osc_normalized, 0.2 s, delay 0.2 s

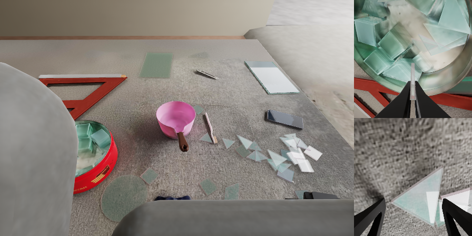R 210 -342 17, 14 -1 -99, 98 -16 14, 68. L 377 460 169, 32 -10 -94, -78 53 -32, 4. Base. Camera 62 59 603, 70 -1 -72, -1 -100 0

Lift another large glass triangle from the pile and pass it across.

[-0.005, -0.004, -0.002, 0.000, -0.003, -0.009, -0.41, -0.005, 0.000, -0.174, -0.005, 0.007, -0.002, 1.00, 0.000, 0.000, 0.000]
